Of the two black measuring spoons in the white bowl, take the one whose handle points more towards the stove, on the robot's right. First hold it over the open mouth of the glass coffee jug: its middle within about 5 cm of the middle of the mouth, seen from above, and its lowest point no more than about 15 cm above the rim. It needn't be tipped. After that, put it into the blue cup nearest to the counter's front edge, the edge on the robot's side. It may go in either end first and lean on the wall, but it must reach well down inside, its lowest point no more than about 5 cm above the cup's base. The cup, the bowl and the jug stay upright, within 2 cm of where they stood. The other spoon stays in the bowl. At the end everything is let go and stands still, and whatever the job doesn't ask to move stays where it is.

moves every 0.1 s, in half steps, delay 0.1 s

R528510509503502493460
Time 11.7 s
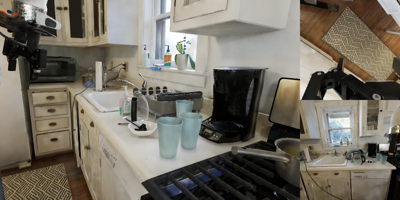C513 R397521408475597504407475528088e404437287

R556518515508504488460
R580526523509506482460
R595534524510506480467
R601536525512506479477
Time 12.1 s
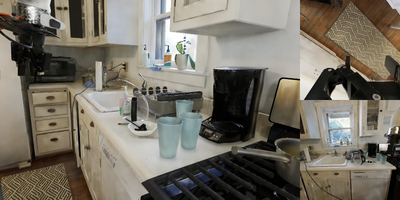C513 R403523411480598508407479530062e403437288

R598534523512504479486
R600534523512504477500
R600532523512504477500
R598532523510504478500
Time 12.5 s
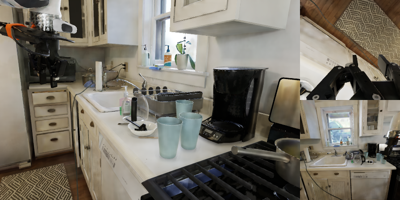C513 R417528415490598514406486532043e401436291

R598534523510504478500
R600534523510504478500
R598534523510504478500
R598534521510504478500
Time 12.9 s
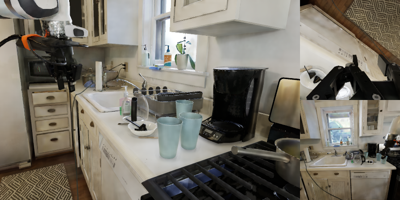C513 R431533419501598520406494535043e400434295

R598534523510504478500
R594534522510504478500
R595534524510504478500
R595534524510504478500
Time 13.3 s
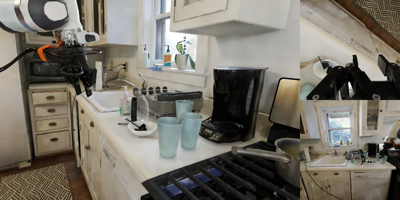C513 R444537423512596526408501538043e400432302

R595534524510504478500
R595534524508504478500
R593534524508504478500
R586534524508506480500
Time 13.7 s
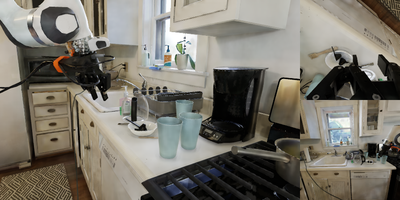C513 R458542426522592531409509541043e401429312

R563526520507506484500
R553522520506504489500
R545516520506504489500
R543512520506504491500
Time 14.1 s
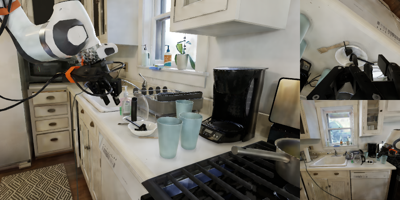C513 R468546428530589534411514543043e404428322

R538510519504504491500
R534508518505504493500
R528504519503504495500
R526504517503502495500
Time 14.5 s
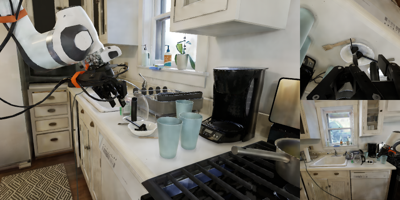C513 R474548430535587535412517544043e405428328

R524502516503502495500
R524502516503502495500
R521502514503502495500
R517500513
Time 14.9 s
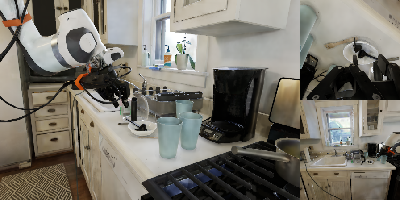C513 R477549431537586536413519545043e406428331

R511498512
R506496511
R504496509
R504494509
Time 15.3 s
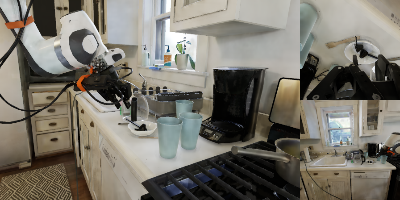C513 R478549431538585536413519545043e406428333

R504494507
R504496507
R503498504
hold
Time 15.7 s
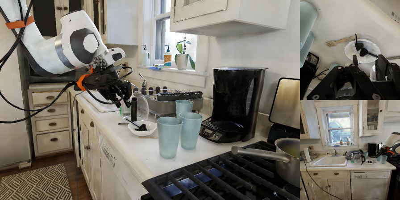C513 R478549432538585536413520546043e406428334

hold
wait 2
R513526504504494497500
R525554505507488495500
R534576506507484493500
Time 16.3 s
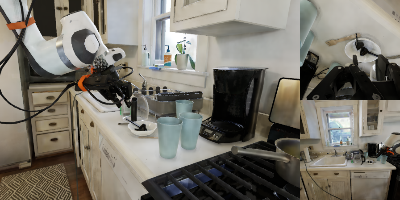C513 R479549433539584537413520545043e407428336

R540594506509482492500e565530632
R542602508509478492500e571544649
R545602509510476490500e569556660
R542592508508478490500e562556645
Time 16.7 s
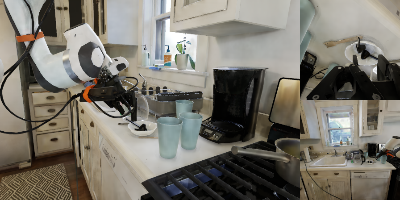C513 R482557433539582541412521542043e411430346

R541596510506480491500e558564647
R540600508502482491500e552568647
R536600507498486492500e544570640
R531592504497490495500e535566624
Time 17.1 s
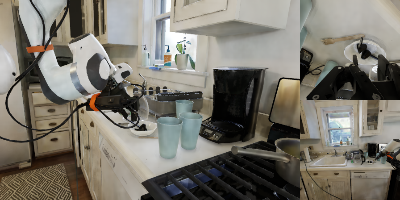C513 R485561436538579548410521537043e416433356

R527582505495492495500e525560605
R526564507495496495500
R523544514497498495500
R520532518499498494500
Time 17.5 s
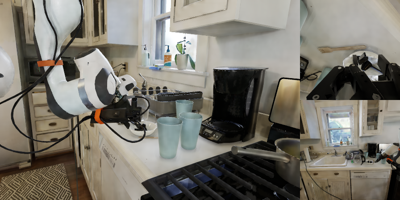C513 R487571435536580548408521534043e421439367

R520528518499498494500
R522526516499500494500
R521520512e504524532
R518514511e503518524
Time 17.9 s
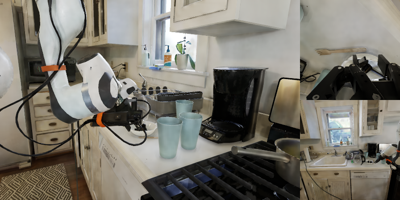C513 R488574437536580548408522534043e421442371

R518508507
R519504504499500494500
R519504504498500492500
R517504505498500492500
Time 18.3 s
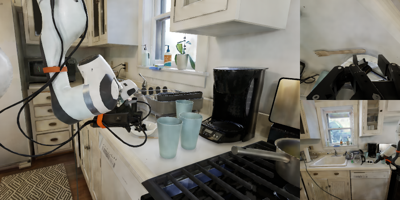C513 R488575437536580548408521534043e422443372

R515504503498500492500
R509504502
R505504503
hold
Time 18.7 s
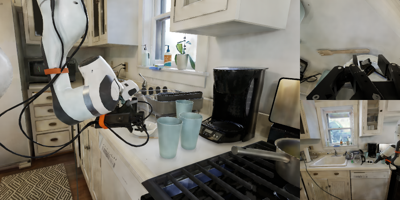C513 R490576438538579548409524534043e422444373

hold
hold
hold
R500496498
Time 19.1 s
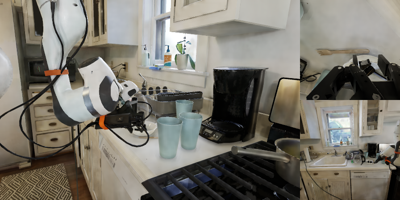C513 R490576438539579548409525533043e421445375

R501496496
R501496496
R501496496
R499498496
R498498498
hold
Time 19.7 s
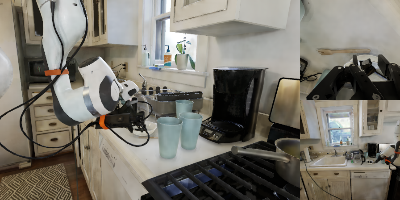C513 R491576438539579548409525534043e421444375

hold
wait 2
R497500496500500502460
R497500496500500502460
R497500496500500502460
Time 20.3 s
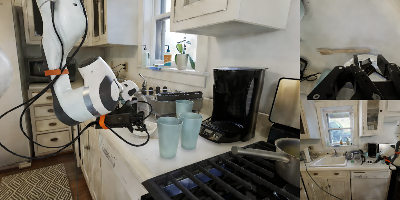C513 R491576438539579548409525534035e421444375

R497500496500500502470
R498498498500500502480
R498498498500500502489
hold
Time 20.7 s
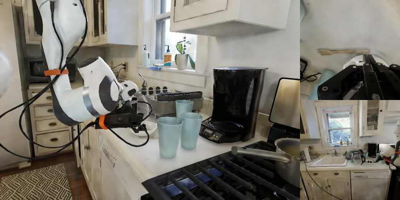C513 R490576438539579548409525534004e421444374

hold
hold
hold
hold
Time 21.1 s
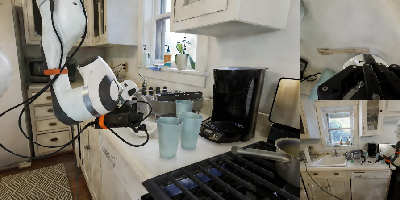C513 R490576438539579548409524534004e421444374

hold
hold
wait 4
R500464502498500502496
R500428502496498503496
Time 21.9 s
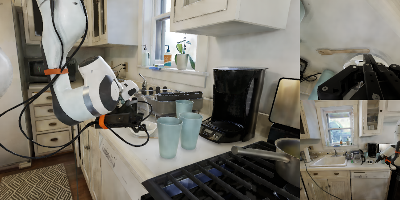C513 R490575438538579548409524534004e422443372

R499390506495498503496
R496366511493496505496
R485360525490494510496
R480398524490496510496e514450356
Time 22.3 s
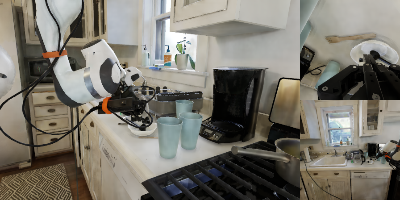C513 R493561439539580546409526534004e421435359

R482430522488496511496e507470401
R488446521487496509496e495482434
R487448525487496509496e482486451
R489452525489496508496e476490464
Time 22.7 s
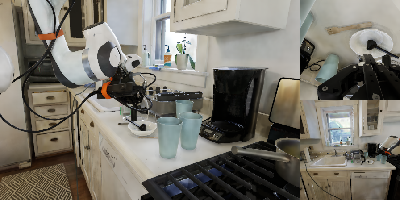C513 R491553440536582545408522533004e423430345

R487422545486494511496e458490465
R482392563482494514496e449490467
R475372589479492516496e460492475
R475382580484492513496e464494481
